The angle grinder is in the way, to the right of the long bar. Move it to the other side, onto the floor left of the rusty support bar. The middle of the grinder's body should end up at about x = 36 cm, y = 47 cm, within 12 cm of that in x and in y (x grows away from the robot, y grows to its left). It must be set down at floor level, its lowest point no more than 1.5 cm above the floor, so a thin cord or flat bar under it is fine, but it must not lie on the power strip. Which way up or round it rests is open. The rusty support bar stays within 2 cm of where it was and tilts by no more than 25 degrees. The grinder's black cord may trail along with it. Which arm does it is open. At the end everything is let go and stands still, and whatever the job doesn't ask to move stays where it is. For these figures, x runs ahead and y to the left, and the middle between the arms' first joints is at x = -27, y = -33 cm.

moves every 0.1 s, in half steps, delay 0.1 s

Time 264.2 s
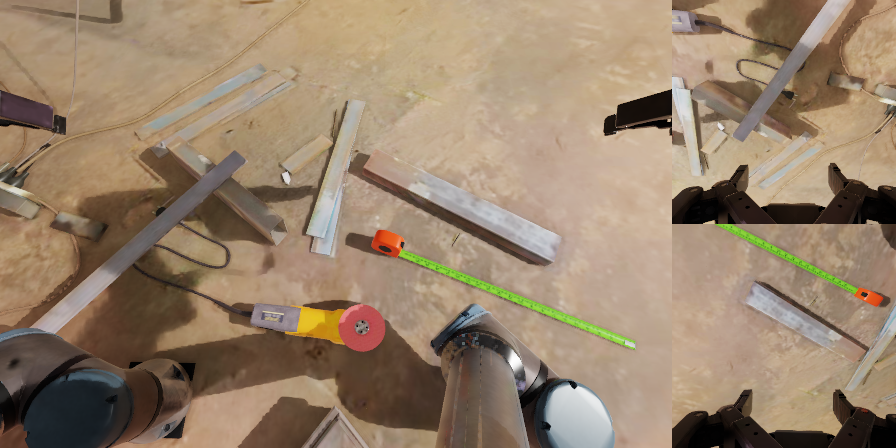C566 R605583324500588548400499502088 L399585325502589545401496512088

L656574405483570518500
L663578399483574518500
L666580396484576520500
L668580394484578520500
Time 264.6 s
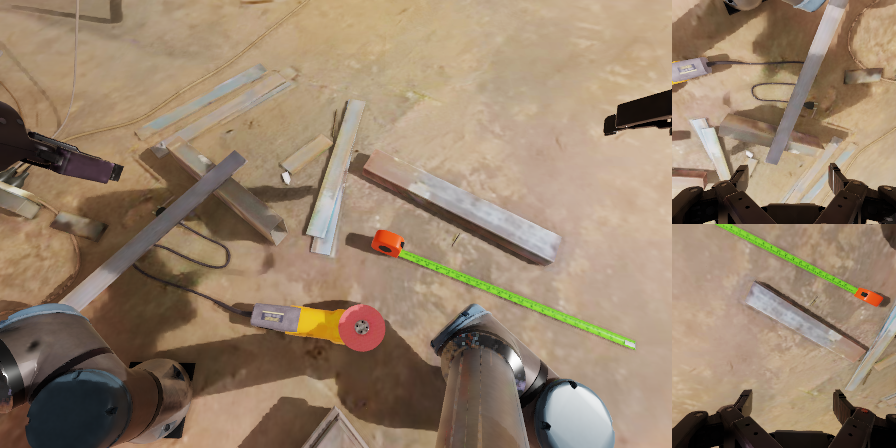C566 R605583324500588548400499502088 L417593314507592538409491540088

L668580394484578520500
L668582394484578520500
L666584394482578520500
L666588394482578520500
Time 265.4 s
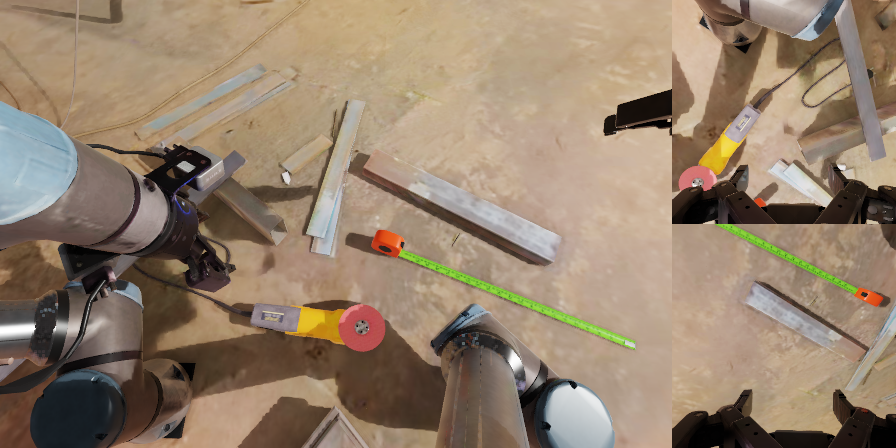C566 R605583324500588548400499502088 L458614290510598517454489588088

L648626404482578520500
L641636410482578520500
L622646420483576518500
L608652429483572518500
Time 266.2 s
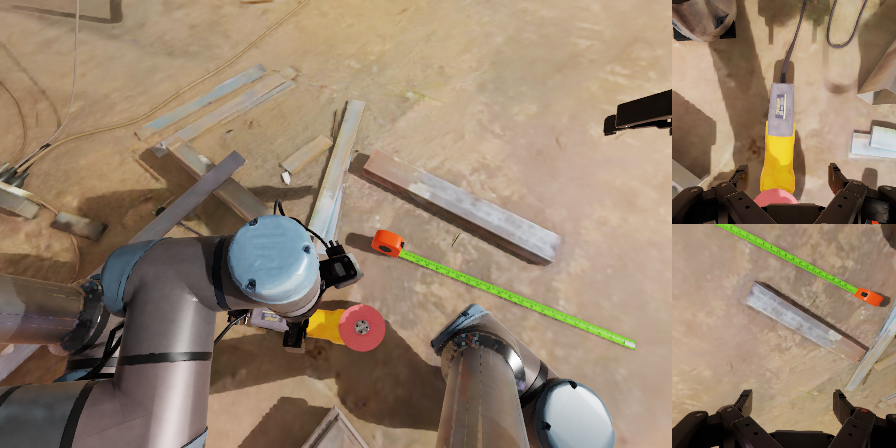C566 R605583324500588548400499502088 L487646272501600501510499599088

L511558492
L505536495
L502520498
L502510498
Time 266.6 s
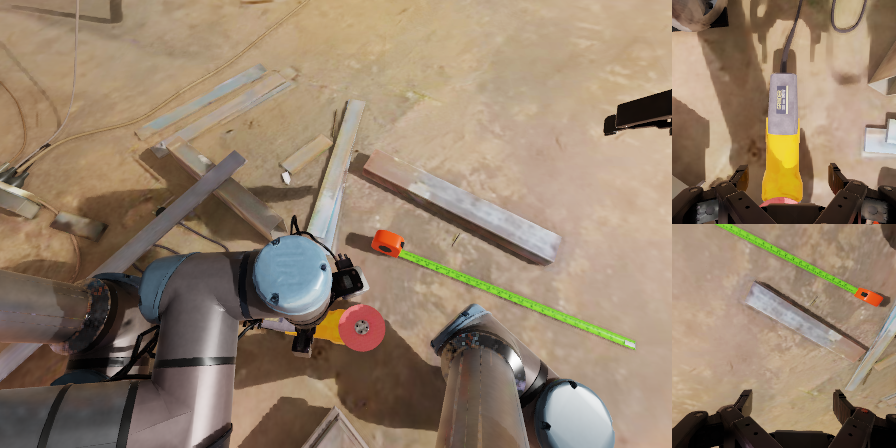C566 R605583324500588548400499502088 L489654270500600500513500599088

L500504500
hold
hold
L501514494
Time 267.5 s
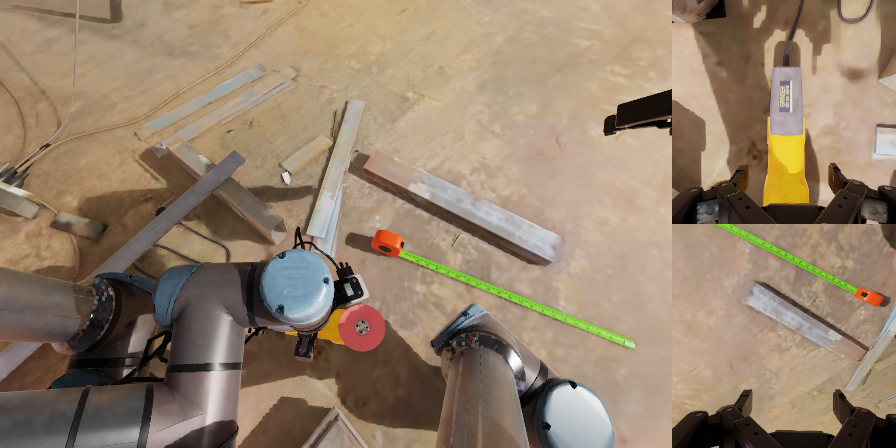C566 R605583324500588548400499502088 L489661269500600500514500599088

L501594496
L500586498
L500570500
L500558500
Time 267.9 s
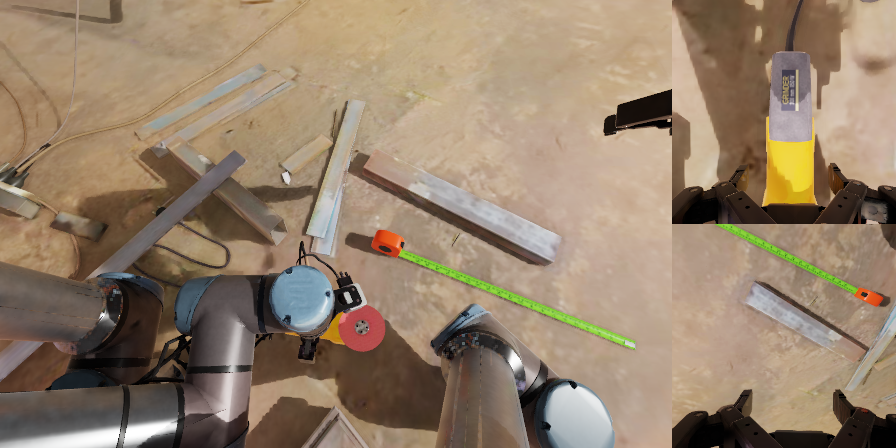C566 R605583324500588548400499502088 L490674268500600500514500599088

L500542500
L500528500
L500518500498500500460
L500508500498500500460
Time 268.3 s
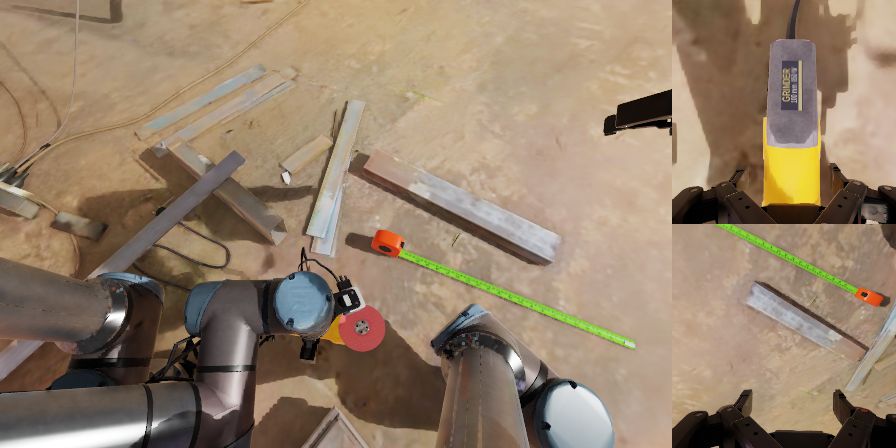C566 R605583324500588548400499502088 L490679268500600500514500599088

L500504500498500500460
hold
L500500500500500500460
L500498498500500500460
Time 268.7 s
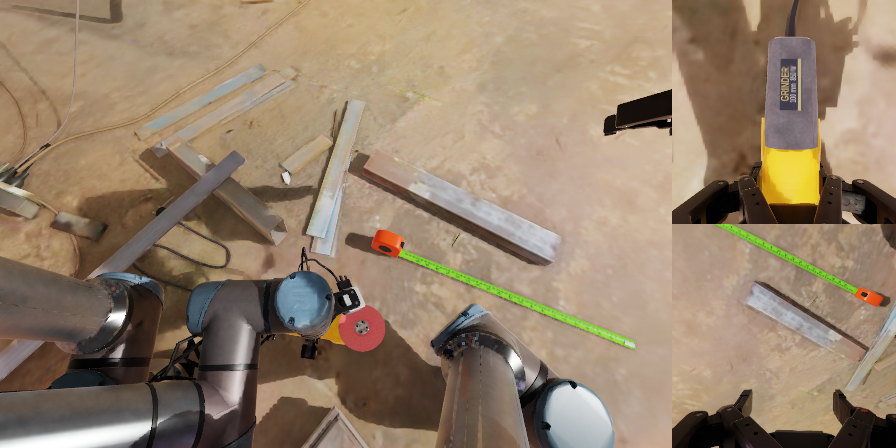C566 R605583324500588548400499502088 L490679268500600500514500599056

L498494502498500500460
L498494502500500500460
L498494502500500500460
L500496502
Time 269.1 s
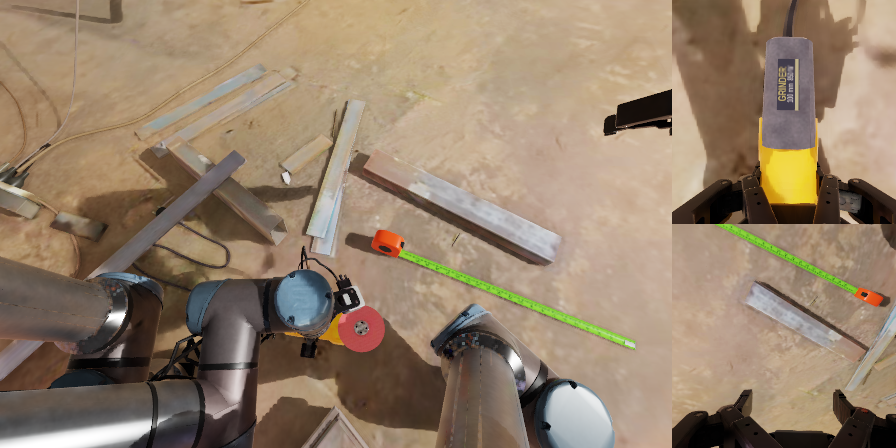C566 R605583324500588548400499502088 L489679269499600500514500599053

L502496502
L504496501
L504496501
L504496501
L504496501
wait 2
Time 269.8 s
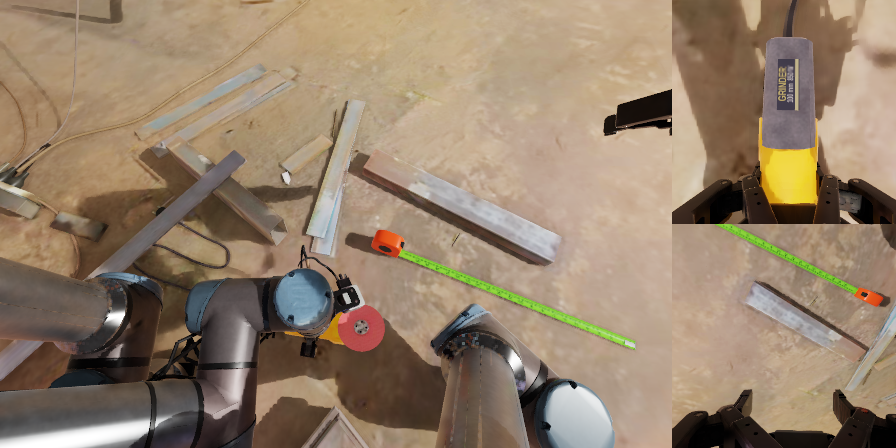C566 R605583324500588548400499502088 L489679269500600500514500599053

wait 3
L498490498
L498478498
L496450501
L495426503
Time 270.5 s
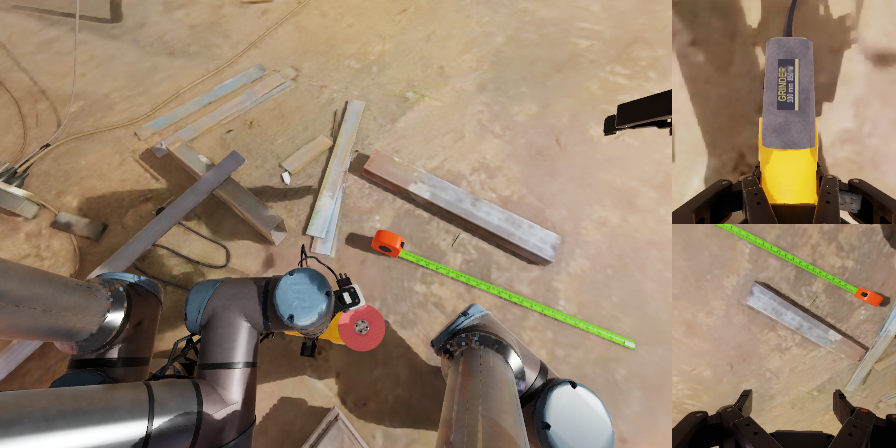C566 R605583324500588548400499502088 L489677269500600500514500599053

L484392511
L473368518
L455360528
L440358537
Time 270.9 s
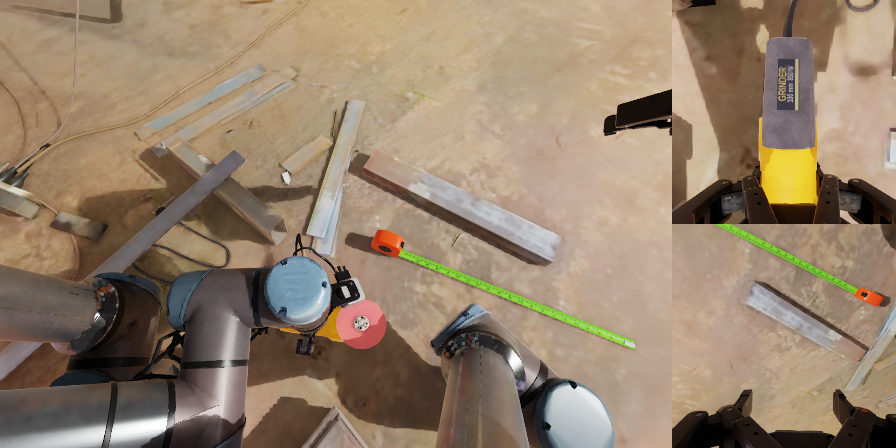C566 R605583324500588548400499502088 L488666270500600500514500599053

L436382538
L438404537
L455436528
L469462519
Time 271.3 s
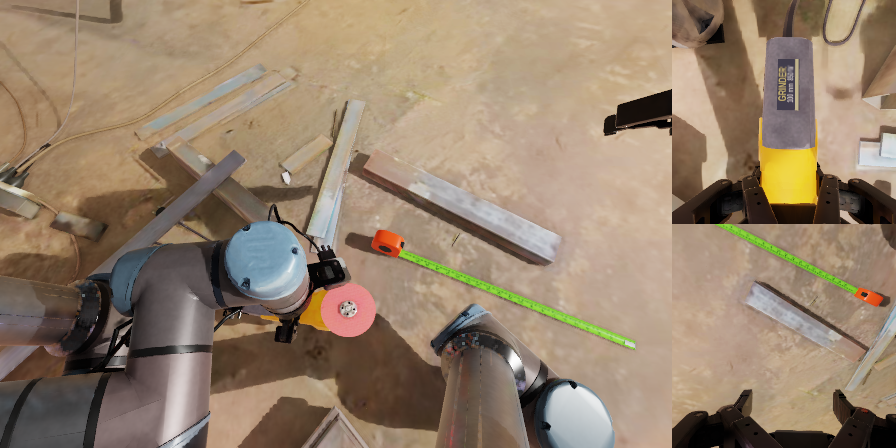C566 R605583324500588548400499502088 L481651274500600500514500599053

L484480510
L493490506
L496494503
hold
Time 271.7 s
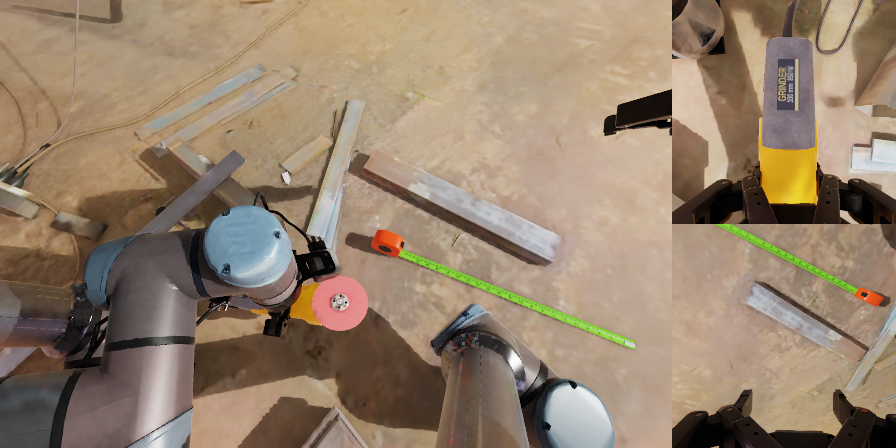C566 R605583324500588548400499502088 L478648276500600500514500599053

hold
hold
L486490509500492500490
L471480518500486500490
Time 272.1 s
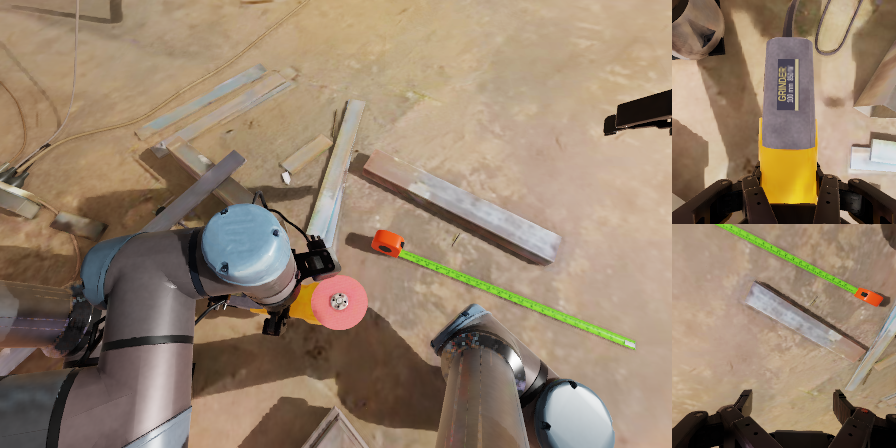C566 R605583324500588548400499502088 L478647276500600500514500599053

L439466539500472500490
L410454557500460500490
L375454579500446500490
L350456594500438500490
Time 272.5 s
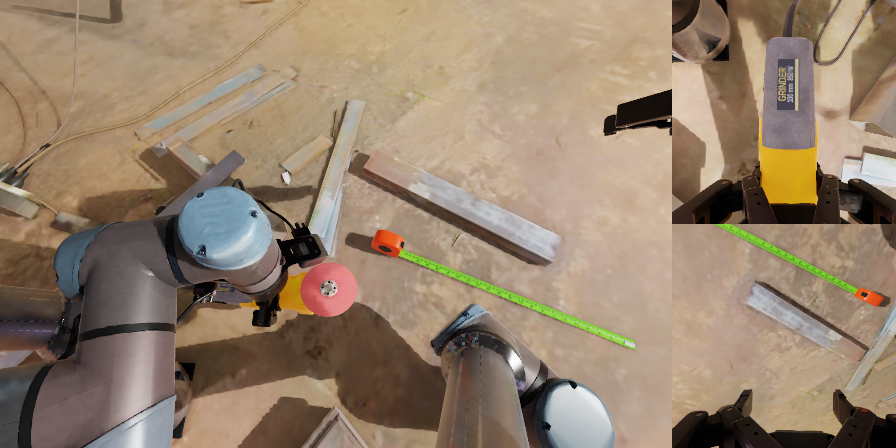C566 R605583324500588548400499502088 L470643282500600500501500600053

L334468604500432500490
L322478608500428500490
L317488611500426500490
L315494612500426500490
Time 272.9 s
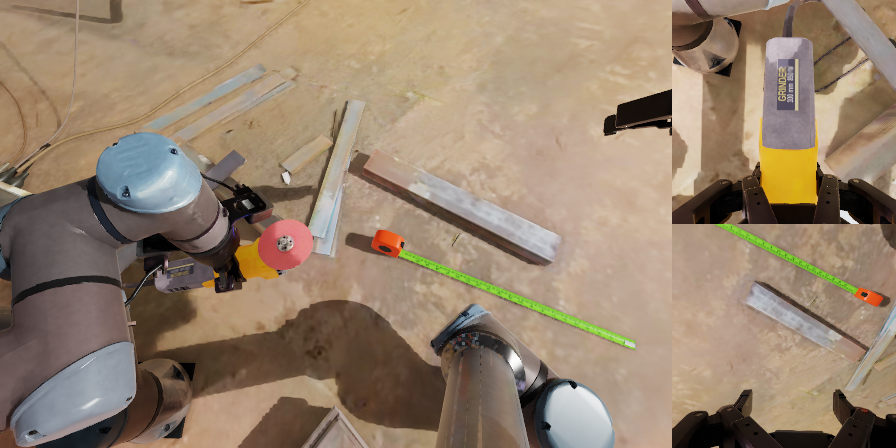C566 R605583324500588548400499502088 L453639293500600500477500597053

L313498614500426500490
L313500614500426500490
L313502614500426500490
L313502614500426500490
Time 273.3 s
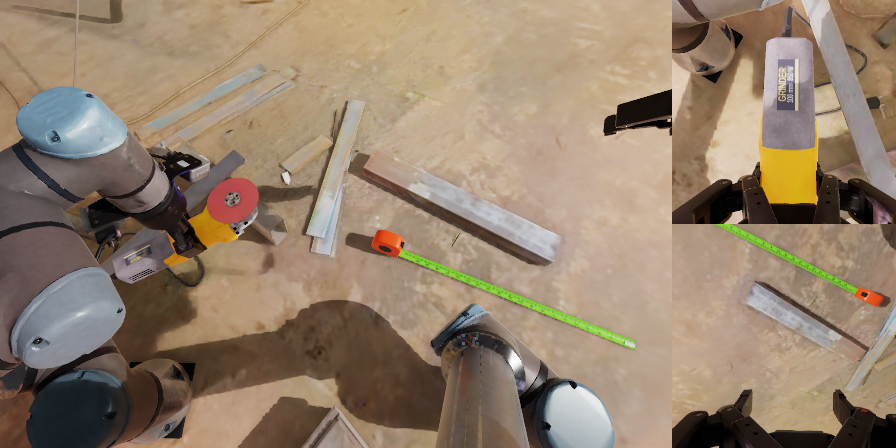C566 R605583324500588548400499502088 L428639309500600500444500583053

L311502614500426500490
L312502616500426500490
L312502616500426500490
L312502616500426500490
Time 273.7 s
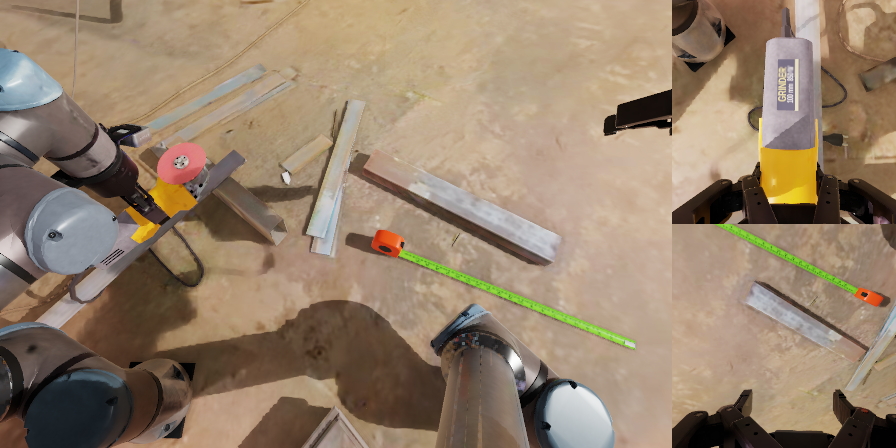C566 R605583324500588548400499502088 L408639321500600500424500565053

L310504617500426500490
L310504617500426500490
L310504617500426500490
L310504617500426500490
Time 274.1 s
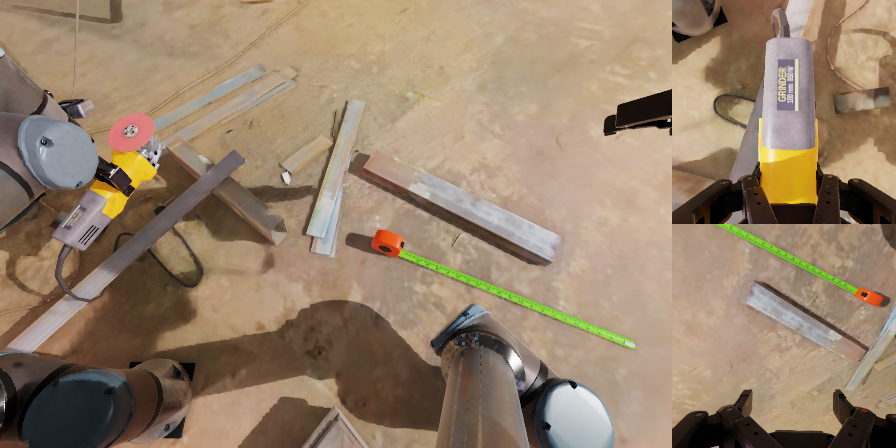C566 R605583324500588548400499502088 L383638337500600500406500535053

L312504616500426500490
L312504616500426500490
L312508616500426500490
L312510616500426500490
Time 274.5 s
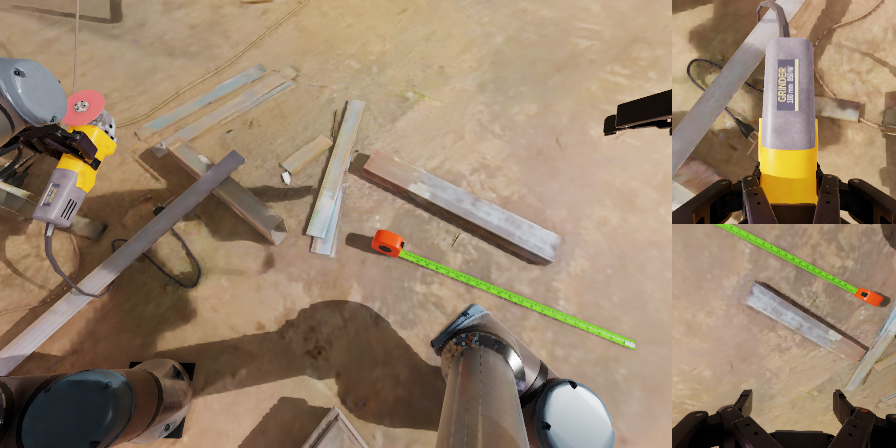C566 R605583324500588548400499502088 L363638349500600500400500509053

L313524614500426500490
L315536614500426500490
L324562608500426500490
L332586604500428500490
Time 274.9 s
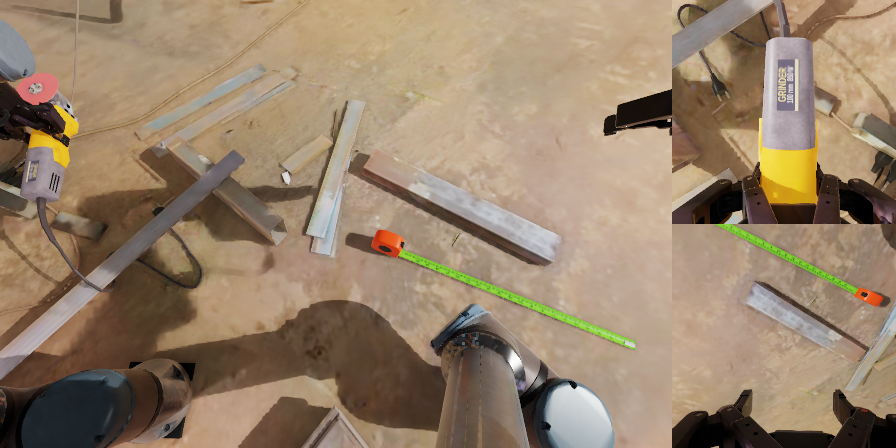C566 R605583324500588548400499502088 L338641365500600500403500474053

L359612588500446500490
L382634573500464500490
L417642552500480498490
L442644534500490498490
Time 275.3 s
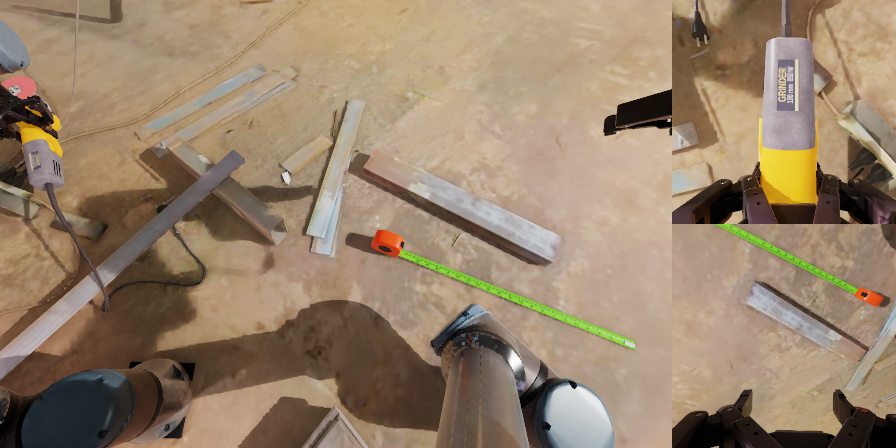C566 R605583324500588548400499502088 L323652374500600499411499455053

L466632521
L482620512
L493598506
L498582500
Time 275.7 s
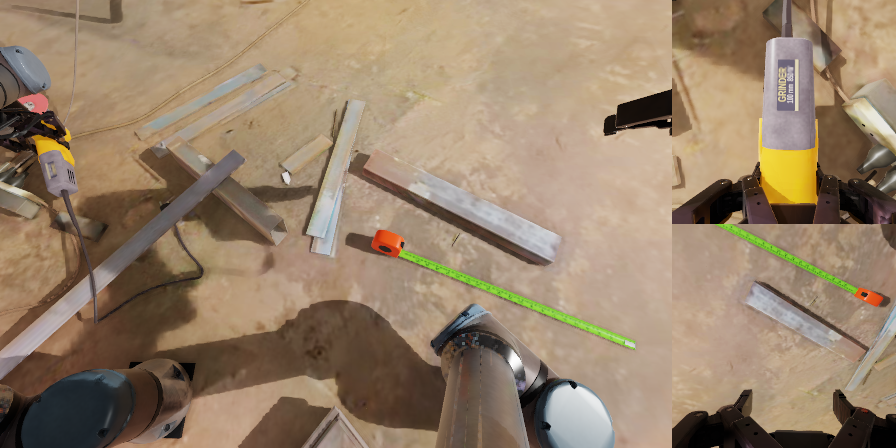C566 R605583324500588548400499502088 L317670378500600499412500452053

L502562498
L502550498
L502538498
L502530500
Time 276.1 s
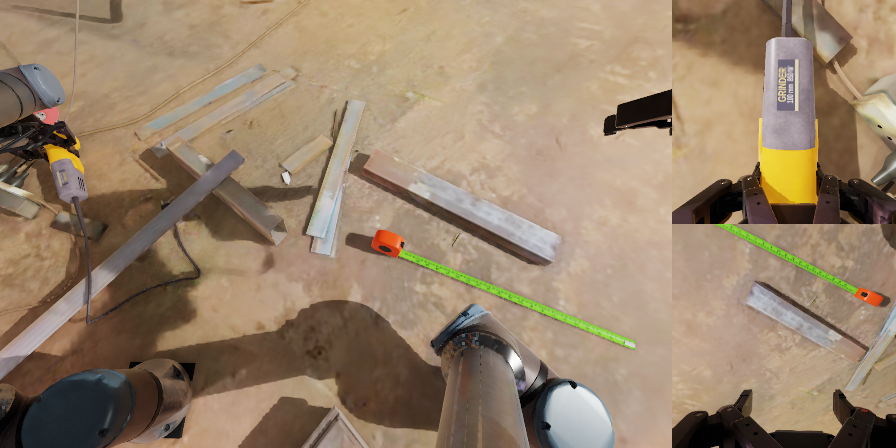C566 R605583324500588548400499502088 L317676378500600499412500452053

L502522500
L502516500
L502510500
L504508497
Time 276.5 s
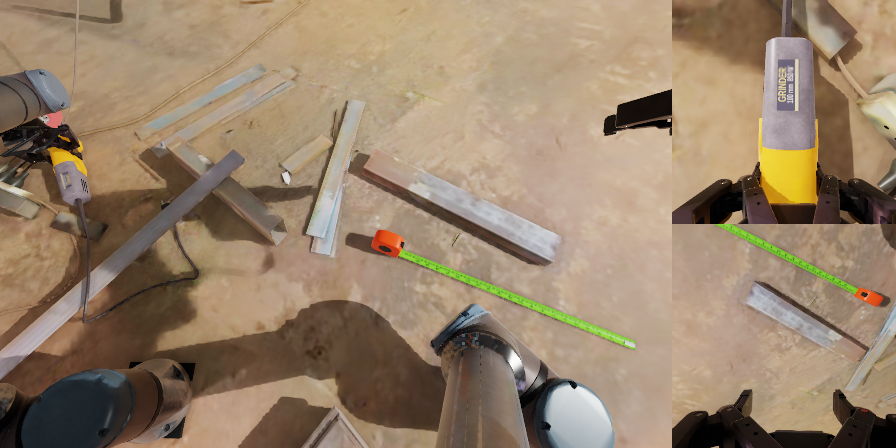C566 R605583324500588548400499502088 L317678378500600499412500452053

L504506497
L502504498
L502500500
hold
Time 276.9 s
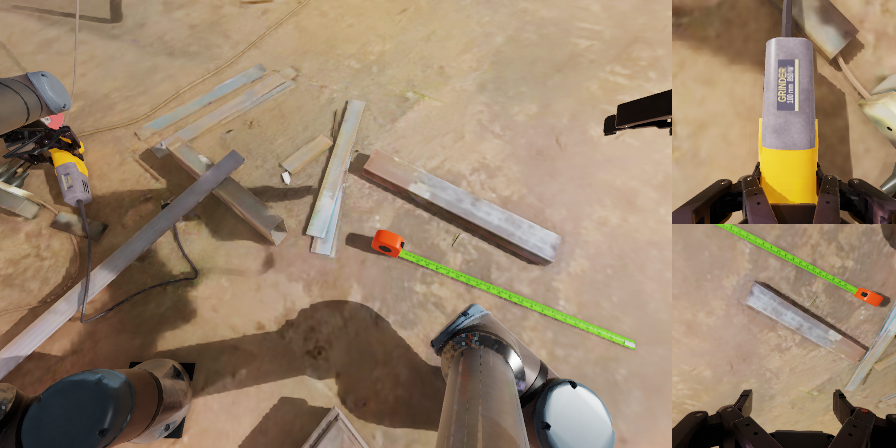C566 R605583324500588548400499502088 L317679378500600499412500452053

L502500500500500500535
L500498500500500500535
L500498500500500500535
L500498500500500500535
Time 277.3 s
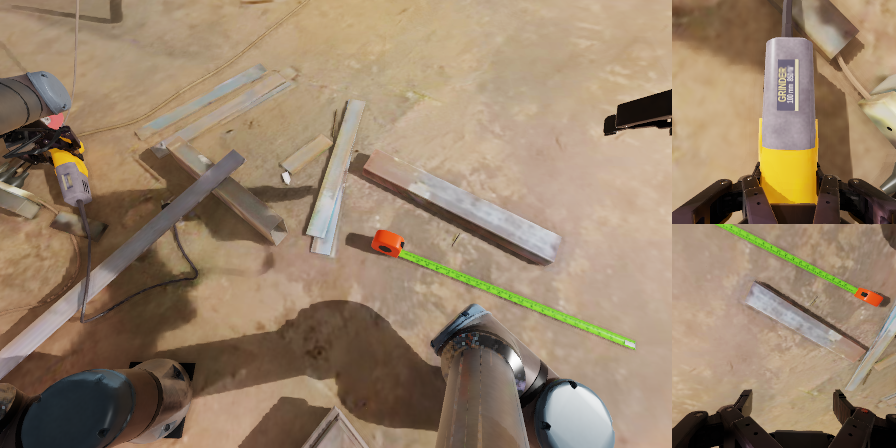C566 R605583324500588548400499502088 L317679378500600500412500452057

L502480500500500500528
L502464500500500500512
L502428500
L500400502
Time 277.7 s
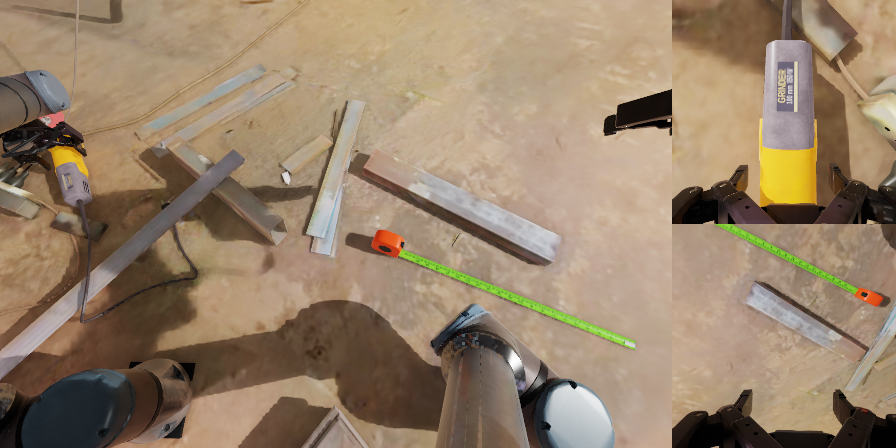C566 R605583324500588548400499502088 L317677378500600499412500452088

L500376502
L500362500
L500368500
L502378500
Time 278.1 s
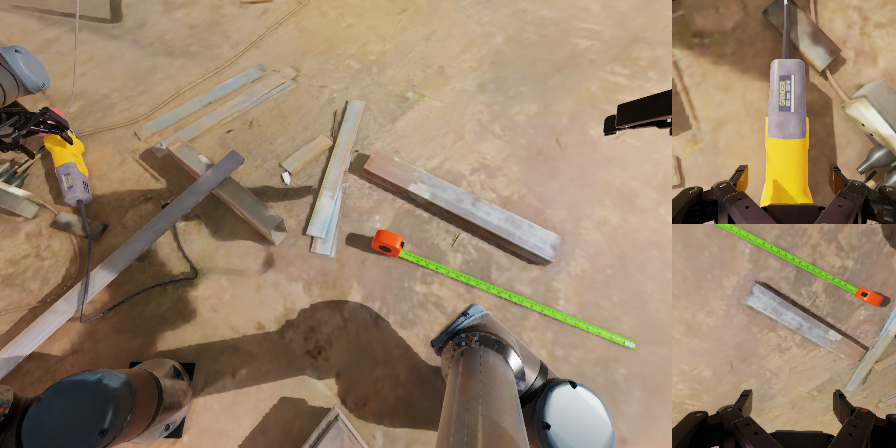C566 R605583324500588548400499502088 L317664378500600500412500452088

L502404500
L500424500
L500450500
L500470500
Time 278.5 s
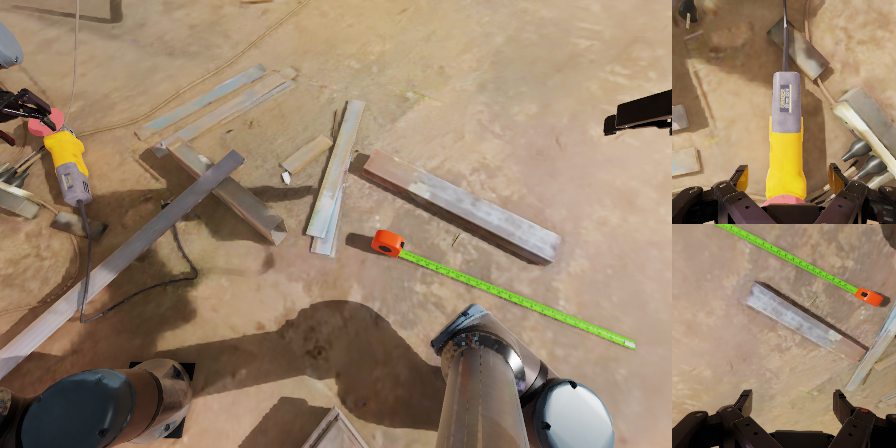C566 R605583324500588548400499502088 L317652378500600500412500452088

L500482500
L500490502
L500494502
L500496502
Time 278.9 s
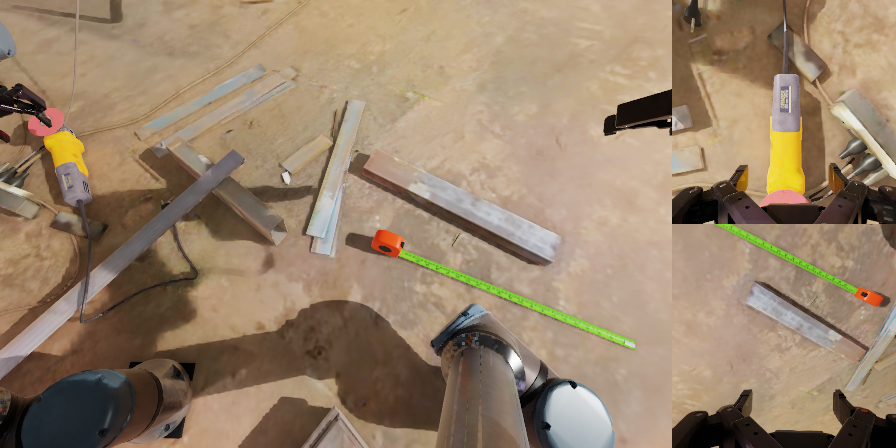C566 R605583324500588548400499502088 L317650378500600500412500452088

hold
hold
hold
hold
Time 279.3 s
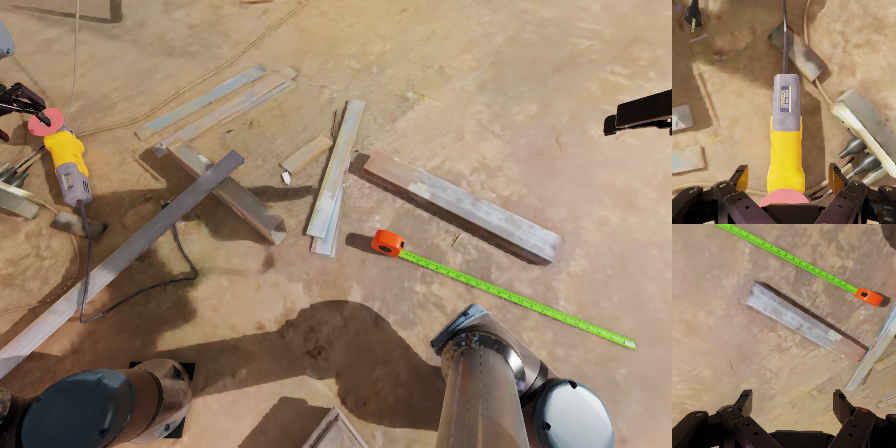C566 R605583324500588548400499502088 L317649378500600500412500452088

hold
hold
hold
hold
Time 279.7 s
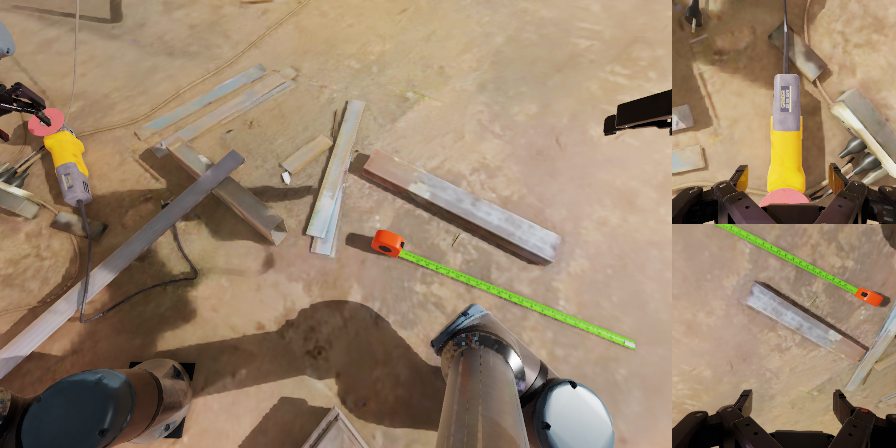C566 R605583324500588548400499502088 L317649378500600500412500452088

hold
hold
hold
hold
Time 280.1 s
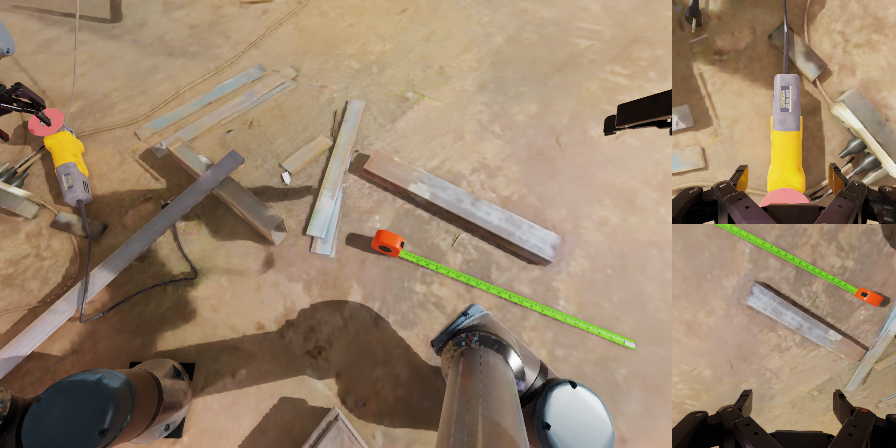C566 R605583324500588548400499502088 L317649378500600500412500452088

hold
hold
hold
hold
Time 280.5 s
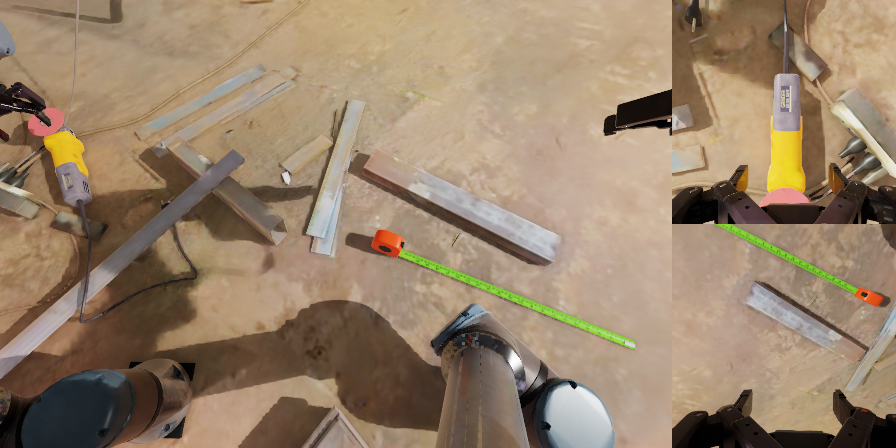C566 R605583324500588548400499502088 L317649378500600500412500452088

done
